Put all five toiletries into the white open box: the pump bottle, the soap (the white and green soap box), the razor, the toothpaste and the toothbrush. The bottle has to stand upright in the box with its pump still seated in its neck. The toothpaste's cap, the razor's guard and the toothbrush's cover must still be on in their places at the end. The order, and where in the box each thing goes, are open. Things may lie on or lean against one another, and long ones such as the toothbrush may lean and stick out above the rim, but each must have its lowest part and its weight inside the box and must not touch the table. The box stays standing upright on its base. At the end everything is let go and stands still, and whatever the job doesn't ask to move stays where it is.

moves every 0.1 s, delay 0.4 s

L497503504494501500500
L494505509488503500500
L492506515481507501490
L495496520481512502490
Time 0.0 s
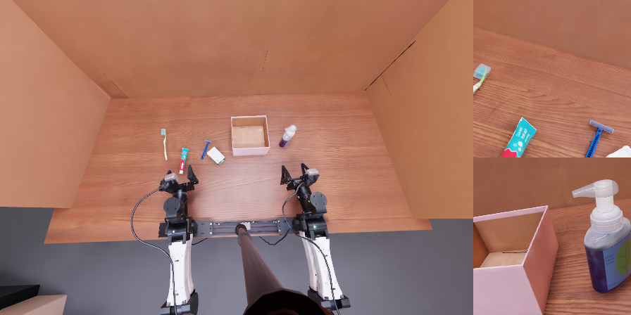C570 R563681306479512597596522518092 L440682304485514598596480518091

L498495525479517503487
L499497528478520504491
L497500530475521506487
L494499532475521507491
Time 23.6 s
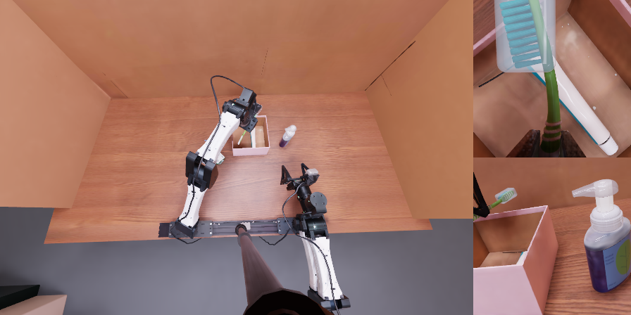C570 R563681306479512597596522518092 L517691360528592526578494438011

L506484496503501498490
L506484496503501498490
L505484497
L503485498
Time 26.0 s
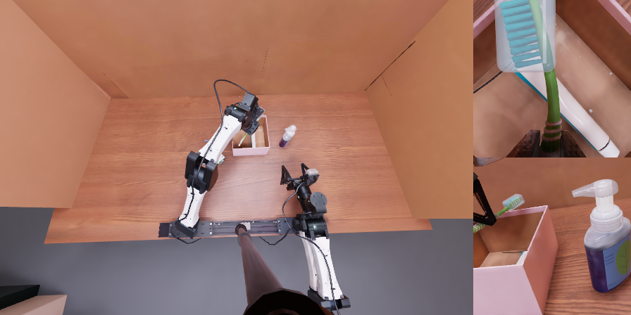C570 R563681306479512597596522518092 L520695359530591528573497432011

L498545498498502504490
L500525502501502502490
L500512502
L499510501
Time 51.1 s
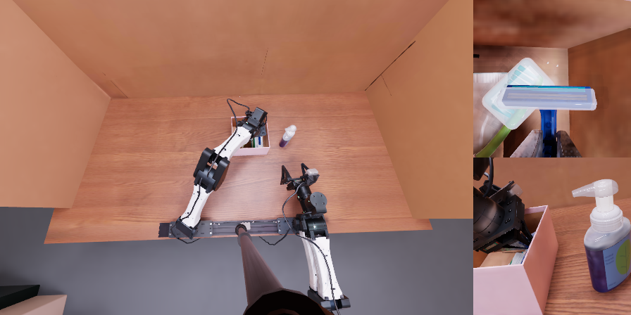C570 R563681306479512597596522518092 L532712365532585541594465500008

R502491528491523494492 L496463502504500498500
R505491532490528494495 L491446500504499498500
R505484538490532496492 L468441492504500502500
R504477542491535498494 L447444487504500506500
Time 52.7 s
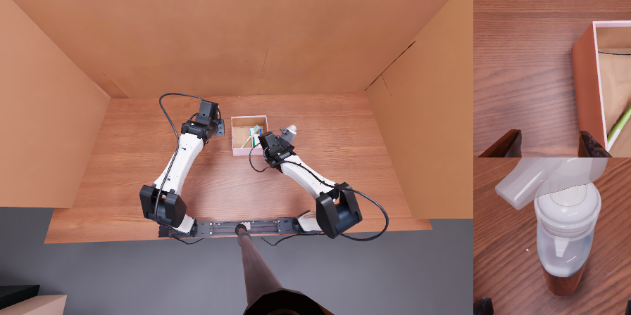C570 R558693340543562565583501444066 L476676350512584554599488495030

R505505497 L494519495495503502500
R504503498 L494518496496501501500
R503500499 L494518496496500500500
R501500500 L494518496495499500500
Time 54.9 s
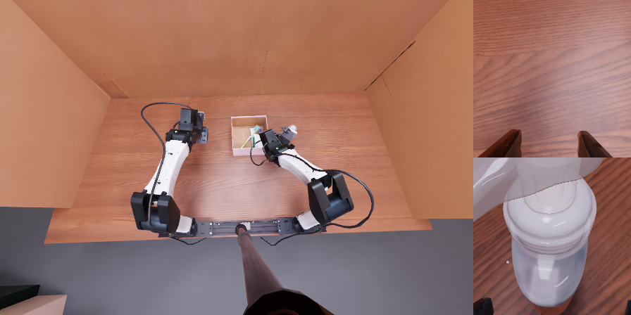C570 R564700346551562559576500435066 L459684346505586551599501489030

R500502508498496500500
R498500505498496501500
R496499505499497501500
R496498505
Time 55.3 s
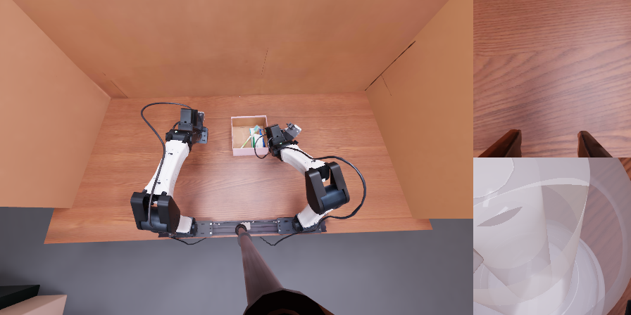C570 R569702352553561559573501432066 L459684346505586551599501489030

R496498505
R496497505
R497497505
R497496504
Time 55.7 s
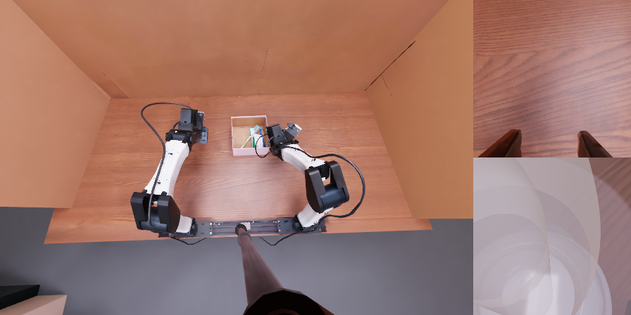C570 R570703352553562558574500433066 L459684346505586551599501489030

R498496504
R499497503
R500498501
hold
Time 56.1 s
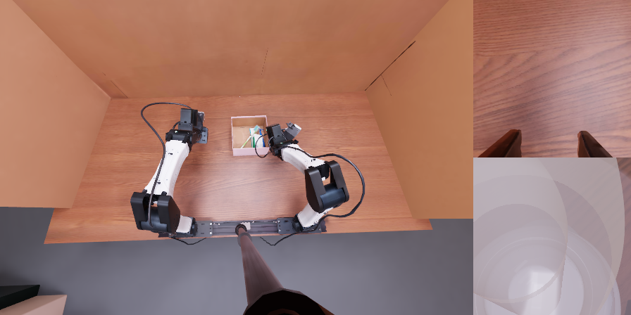C570 R569704353552562559575500434066 L459684346505586551599501489030

hold
R500500500500500500468
R500500500500500500468
R500500500500500500484
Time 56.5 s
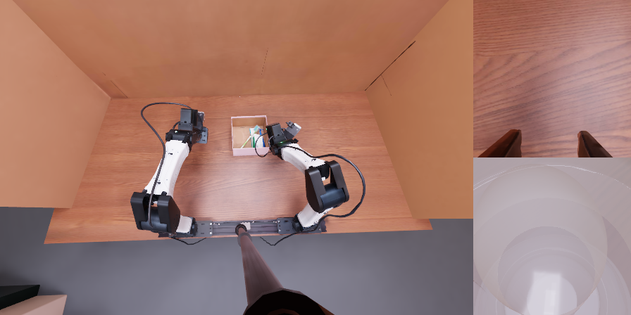C570 R569703354551562559575501434066 L459684346505586551599501489030

R500500500500500500492
R500500500500500500492
R500500500500500500492
R500498500
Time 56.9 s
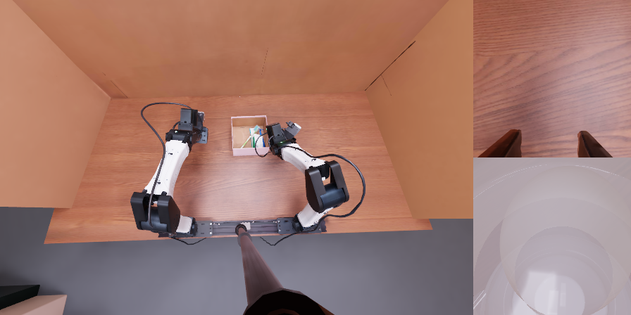C570 R569703354551562559575501434042 L459684346505586551599501489030

R500496500501500500490
R500494500
R500492500502500500490
R500490500
R500489500503500501490
R499470502505500501490
R499451503507500502490
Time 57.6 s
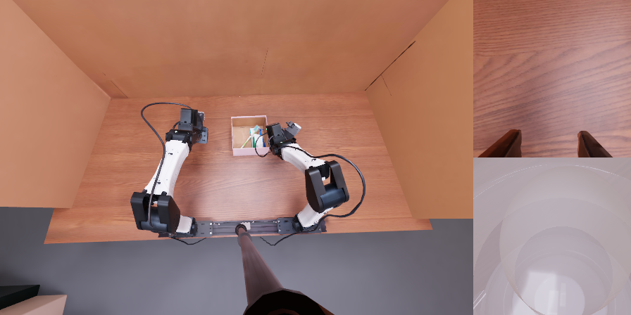C570 R569703354551562559575501434042 L459684346505586551599501489030

R495426503508498502490
R492406505510496502490
R478406506510485501490
R466415505508475500490
R453436504504465498490
R444450505501459497490
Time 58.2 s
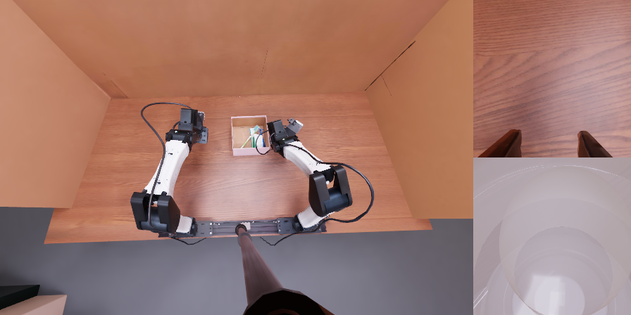C570 R568693353550564558576499435042 L459684346505586551599501489030

R440462506501456497490
R436465508502454497490
R433474509502453498490
R431481511501452498490
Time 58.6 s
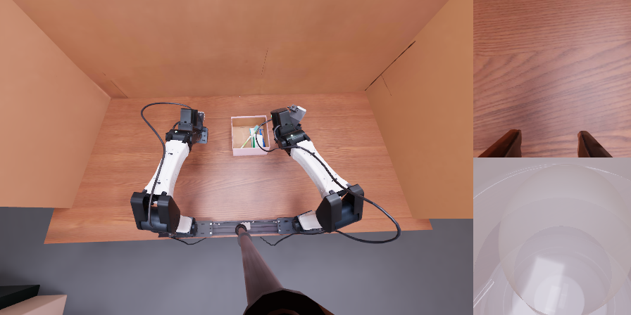C570 R558670356531561573591503459042 L459684346505586551599501489030

R430487511501451498490
R429494509500451498490
R430501505501451499490
R431503502501452500490
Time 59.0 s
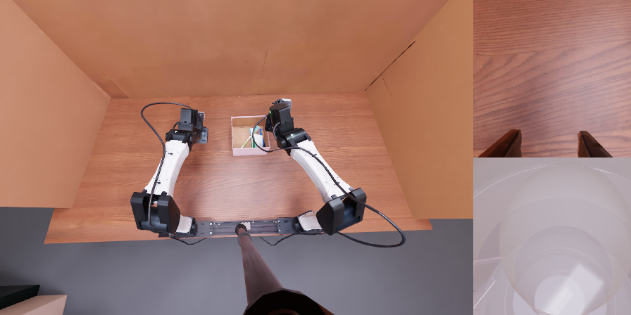C570 R541664359499562579600501501042 L459684346505586551599501489030

R442511498502459501490
R453515496504467502490
R468508494504478503490
R479502491502486503490
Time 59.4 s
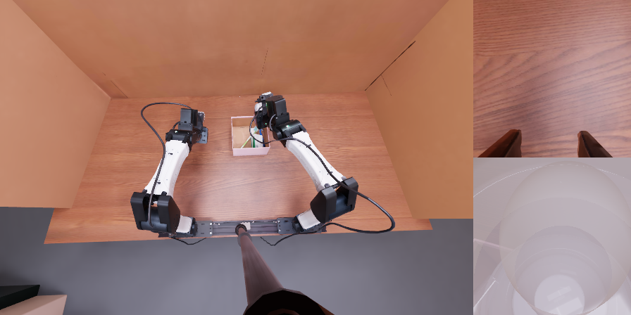C570 R524667364468565569590499543042 L459684346505586551599501489030

R486502490500491502490
R489502491500493502490
R490503492500495502490
R491503493499495502490
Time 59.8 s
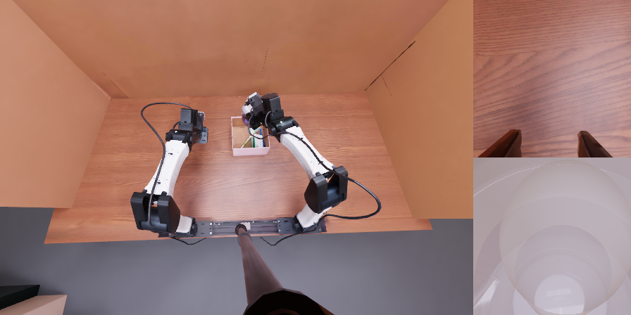C570 R515671365452562562578498563042 L459684346505586551599501489030

R493503493499496501490
R495501494
R498501496
R500499498
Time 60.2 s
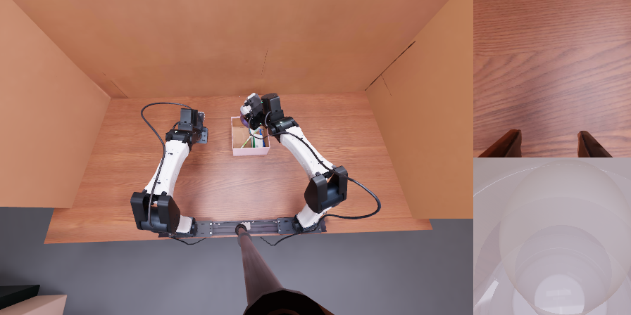C570 R514671364449561560576499565042 L459684346505586551599501489030

R501497500
R501497500
R501497500
R501497500
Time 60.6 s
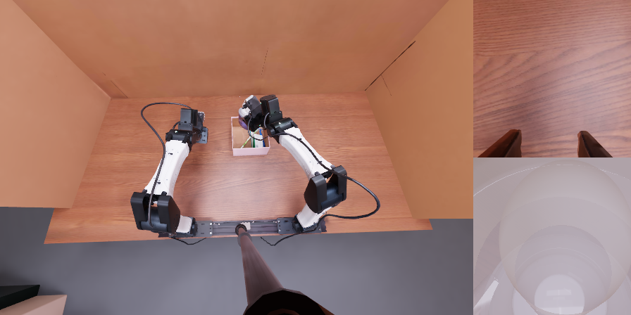C570 R512672363447562558574500568042 L459684346505586551599501489030

R501497500
R501497500
R501496500
R501496501
R501496501
R500512500500501500490
R500529500498501499490
R499544500497501498490
R496551503497501498490
R494557506496501498490
R494567506494501497490
R496566505493502497490
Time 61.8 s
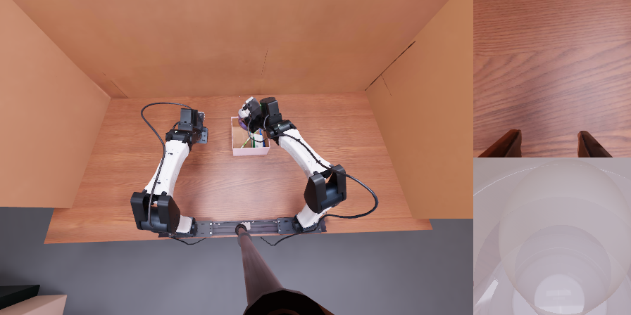C570 R512676363446561559574499568042 L459684346505586551599501489030

R497561503494502498490
R498546502496502498490
R499535502497502499490
R500526501497502499490
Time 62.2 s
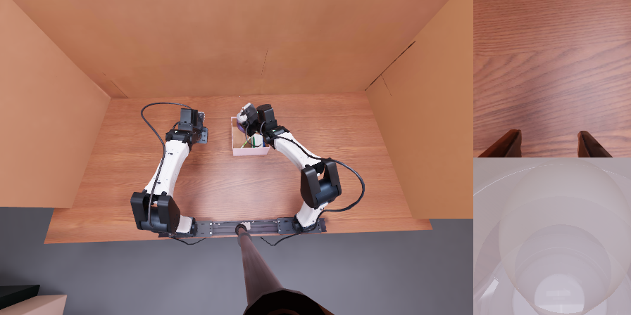C570 R510690365446560559573499568042 L459684346505586551599501489030

R501521500496502499490
R501521499495502498490
R501521499495502498490
R501521499495502498490
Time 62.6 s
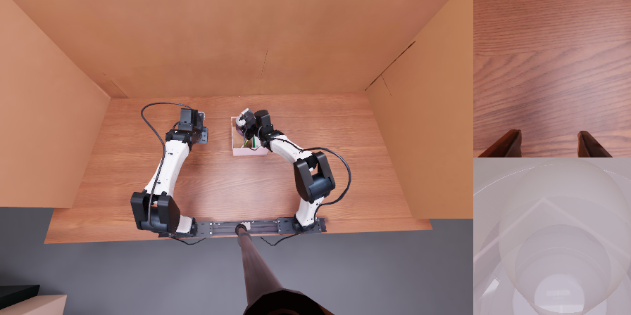C570 R509697366445558560573498568042 L459684346505586551599501489030

R501521499495502498490
R501517499496501499490
R501510500
R501503500
hold
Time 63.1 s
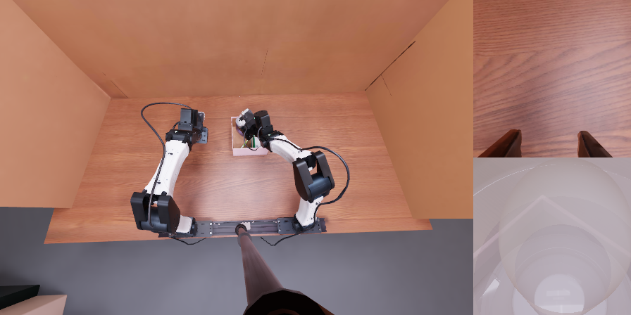C570 R509700366446560559573498568042 L459684346505586551599501489030

hold
hold
R501497500500500500515
R501493501501500500515
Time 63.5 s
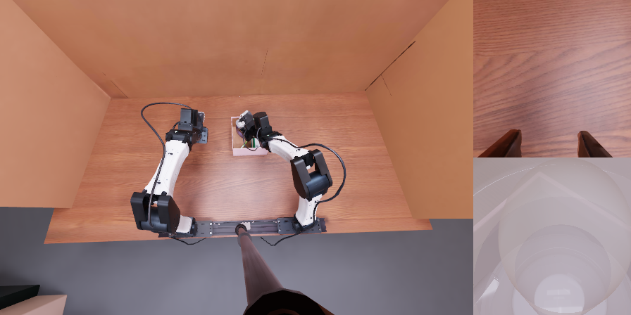C570 R509702366447561559574499567042 L459684346505586551599501489030

R501489501502500501510
R501485501
R508472494503500501500
R515458487504501501500
R527440473506501502500
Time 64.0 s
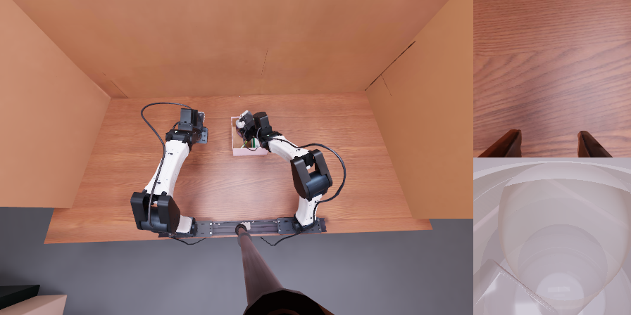C570 R509702366447561559574499567055 L459684346505586551599501489030

R537430464507501502500
R549438456506502502509
R554448453505502501509
R554461450503502500512
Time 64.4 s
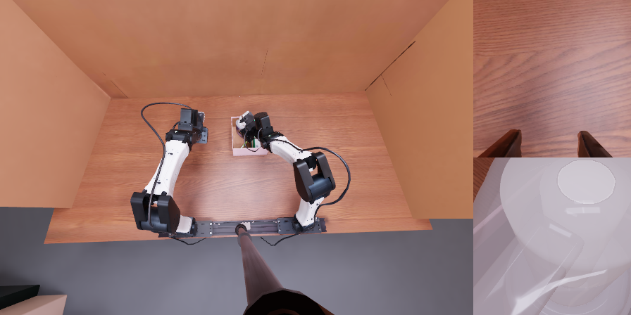C570 R511696361447562558574500567055 L459684346505586551599501489030

R552466451503502500508
R540480461501500499508
R529492470498498499505
R514502483498497499500
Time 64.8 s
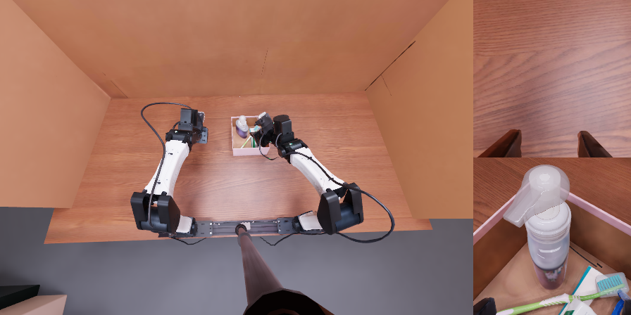C570 R527680348450560563578499563065 L459684346505586551599501489030

R505503490499497499500
R500499494501497500500
R500497494501497500500
R500497495501497500500
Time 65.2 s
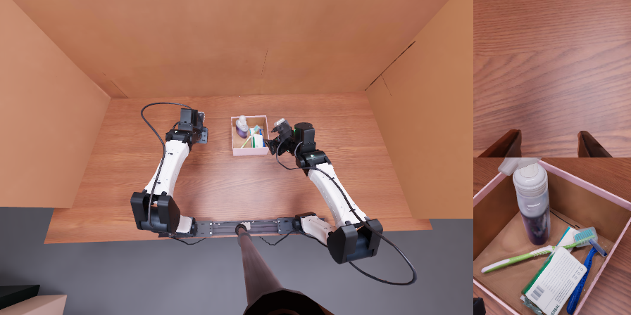C570 R542674336453562563580500559075 L459684346505586551599501489030

R501497495
R501496496
R501498497
hold
